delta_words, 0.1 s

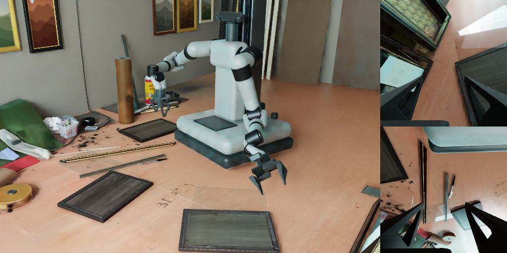R -162 627 1937, -4 100 0, 55 2 -84, 89. L 307 690 1234, 15 46 -88, -83 54 14, 90. Camera 883, 0 34 94, 100 0 0

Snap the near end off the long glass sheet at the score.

R right 0 L left 49 down 46 away 26 tipaway 11 ccw 2 tipleft 13 close 1
